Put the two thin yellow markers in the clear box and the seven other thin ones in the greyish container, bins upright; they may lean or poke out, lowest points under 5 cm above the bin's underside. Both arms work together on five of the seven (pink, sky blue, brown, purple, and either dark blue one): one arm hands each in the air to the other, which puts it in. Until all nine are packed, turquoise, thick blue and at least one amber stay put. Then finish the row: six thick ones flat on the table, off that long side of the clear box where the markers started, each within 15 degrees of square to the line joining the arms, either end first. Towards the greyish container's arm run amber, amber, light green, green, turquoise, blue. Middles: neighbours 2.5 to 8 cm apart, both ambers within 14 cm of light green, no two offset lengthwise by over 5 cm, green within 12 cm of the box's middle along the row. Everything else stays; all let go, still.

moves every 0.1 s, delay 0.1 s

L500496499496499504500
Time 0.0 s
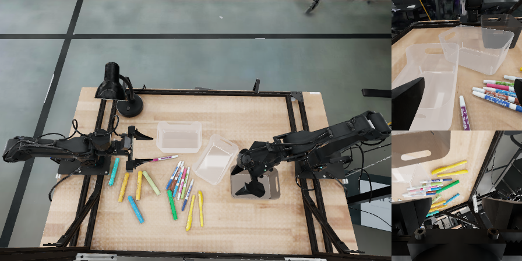C565 R539712296438571466505461408080 L463726333597524505504506400080

L501492499492498507500
L507493489483494516460
L513496480476491523460
L523508467473486528460
L529520459472483531473
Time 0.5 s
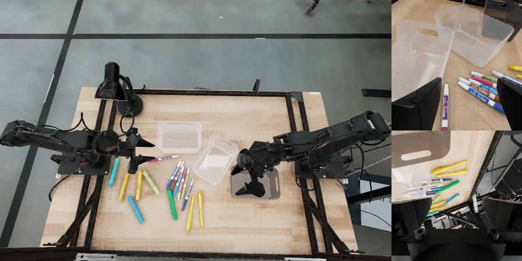C565 R539712296438571466505461408080 L468725325584554504518479404037

L531525453474479532485
L531526454475476533495
L532524453479473533500
L532524454482471533500
L530522455486472531500
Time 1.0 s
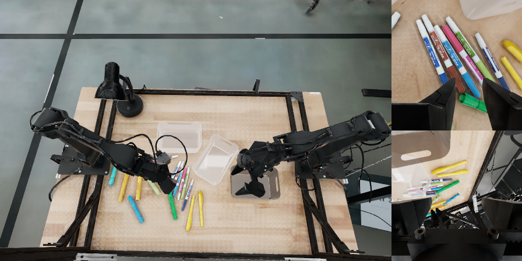C565 R539712296438571466505461408080 L484738302537593503571473435022

L528520457489472530500
L522518465494477525500
L518516472496482520500
L510515485498490511500
L505515494499495504500
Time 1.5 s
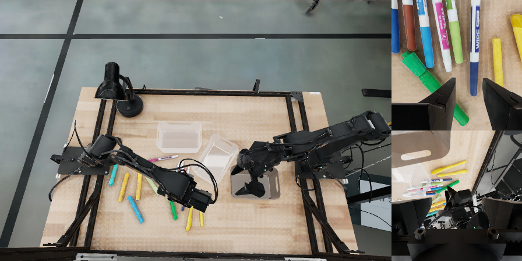C565 R539712296438571466505461408080 L494748287498600500595501468022

L501510499
L501503500
hold
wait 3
L502505497
L504509495500501499500
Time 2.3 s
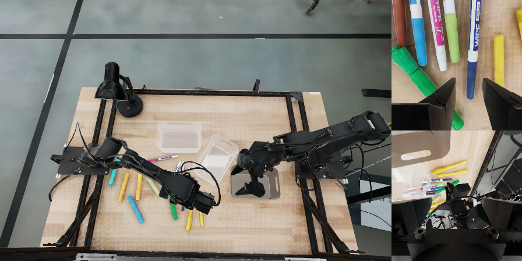C565 R539712296438571466505461408080 L495751286499600500595501469022

L503514496
L501517499
L500514501
L500510500
R497501501498504499460 L500504500500500500478
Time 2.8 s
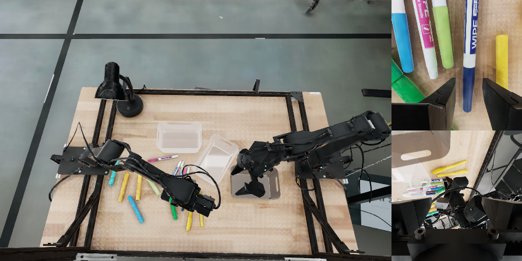C565 R539712296438571466505461408080 L496757285499600500595501468022

R493501502496508499460 L500501500500500500478
R485503504490518498467 L499500500500500500489
R479505506486526497486 L499500500500500500491
R474506508481531497500 L498490499500500500491
R472506508479532498500 L497482499500500500491
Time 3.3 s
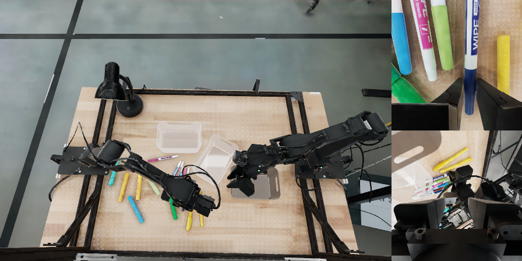C565 R531713298431568476474446420034 L496757285500600500595500468010

R471506508478532500500 L496460498
R472506508477532502500 L495445498
R472505508476531504500 L499439501500498494491
R472506508475530505500 L502441505500496489491
R476506507477525505500 L508459510498492474491
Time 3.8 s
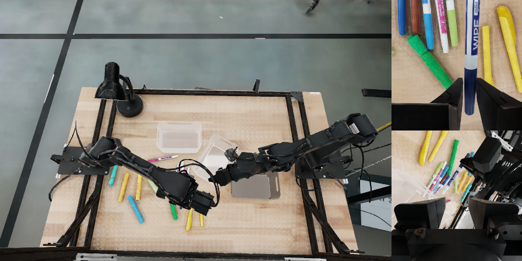C565 R516716303419558494446422470034 L495732285507600500595493470010

R480505506481520505500 L512475513497489462491
R486502504487513505500 L516487515494487455491
R491502503492509503500 L515487515493488454491
R497502501497504501500 L513489514492490459491
L511490512492492464491
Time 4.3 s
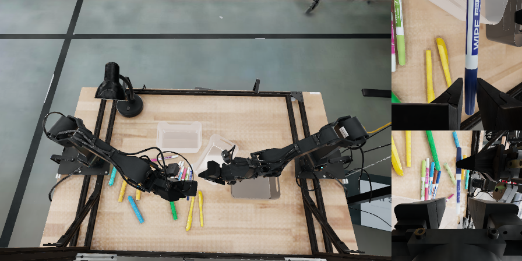C565 R510717305415552502448415499034 L502722292571570500570429490010

L507492508494495476491
L504495505496497485491
L502497502499499493491
hold
hold
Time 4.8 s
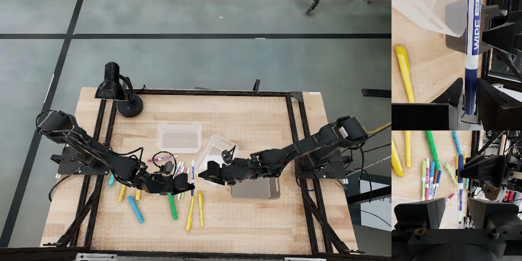C565 R510717305415552502448415499034 L504720294586550499550414498010

hold
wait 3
R494502502
R489504503
R482507504
R477510504
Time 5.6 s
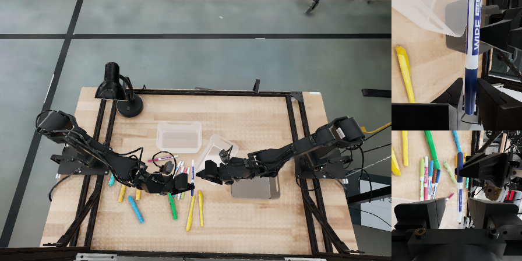C565 R505720306415552503448415499034 L504720295586550499550414498010

R481508502
R487506500
R493504500500500500466
R496501500500500500466
R499500499500499500479
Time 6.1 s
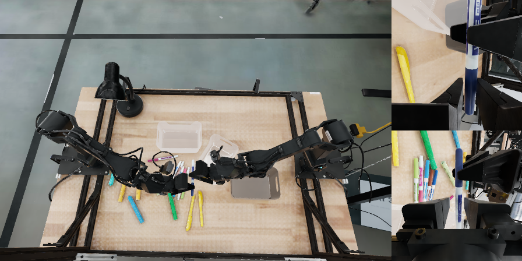C565 R500722307414552503448414499009 L504720295586550499550414498010

R500501499500499500492
R500502500500500499492
R500501500500500499492
L500499500500500500516
L499499501500500500516
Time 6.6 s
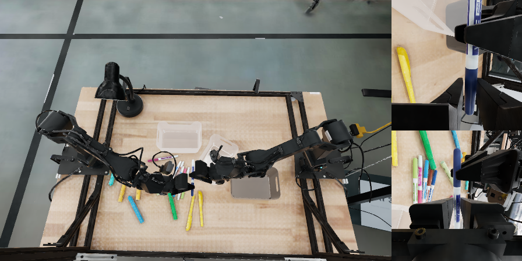C565 R500722307415552502448415499009 L504720295586550499550414498012

R508498500 L490495501500500501513
R516494499502499499492 L481492501
R528499499511493491492 L473502504503503511493
R534506500519487484492 L470514507507505520493
R543510500525479478492 L469530512510509533495
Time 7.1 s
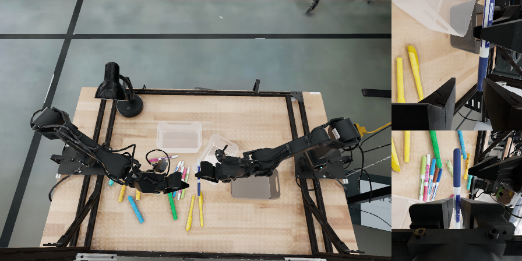C565 R512722307424565502437426477009 L493721297575566499566425490019

R549512500528475475492 L470541513512513542500
R552512499527471474492 L470546516511515546500
R552513499524469473492 L469546514509517546500
R551512501520466474492 L474539513505515539500
R551511500518464474492 L479532511502513532500
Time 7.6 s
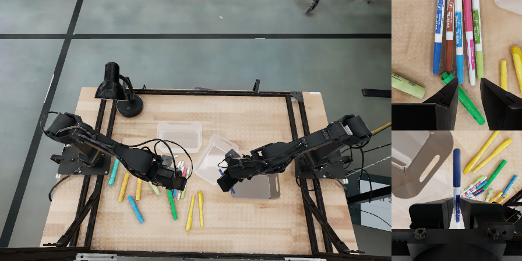C565 R538728306460592501443476421009 L479742303512599500592489461018

R551511499514463475492 L488526506501508518500
R550511499511464475492 L494521502501503508500
R542509500507469479492 L498512500
R535508500504473482492 L499504500
R523505500502482488492
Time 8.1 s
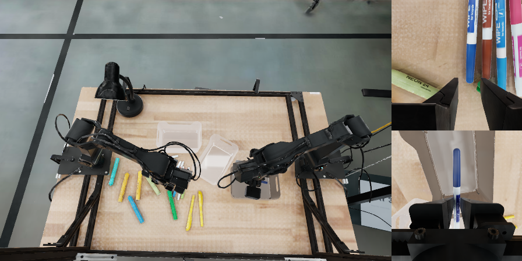C565 R559731306494600501486500401009 L476749304500600500590500457018

R514503499501489493492
R506501499500496497492
R502501500
hold
hold
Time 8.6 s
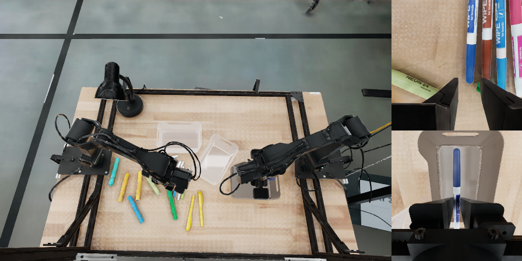C565 R562733306501600501496501400009 L477749304500600500590500457018

hold
R499508500 L501509500
R499516500 L502517500
R499531500 L502520500
R499541499 L501518500
R499538499 L500513500
R500528500 L500509500
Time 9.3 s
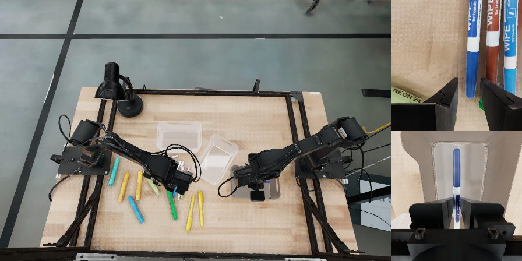C565 R562747305501600501496501400009 L477757304500600500590500457018

R499520500 L502504499500500500482
R500516500 L502500499500500500482
R500509500500500500516 L501499499500501500491
R500504501500500500516 L500499500500500500491
R500499500500500500513 L500491500500500500491
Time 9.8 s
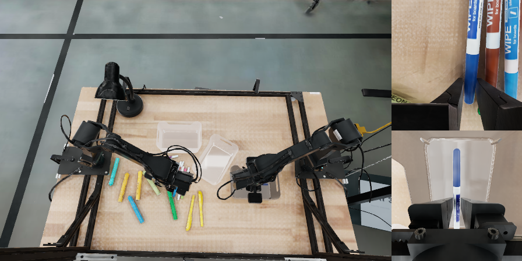C565 R562753305501600501496501400023 L478757304500600500590500457010

R500496500 L500481500
R500488500500501501500 L509468495499496489491
R500480501 L518461491498491478491
R490469502498513509510 L529457485495486466491
R482463502497524516510 L536456483494484459491
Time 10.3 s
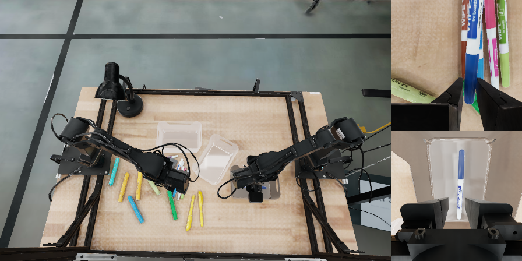C565 R561746306497600500491500400027 L484742301526597499591475467010

R473466503494535523506 L538457482491484457491
R469473503491538526500 L537457482489485458491
R461477502486539527500 L531462485489489464491
R455476500483537527500 L524469487491492471491
R447475498479535527500 L516480493494495481491
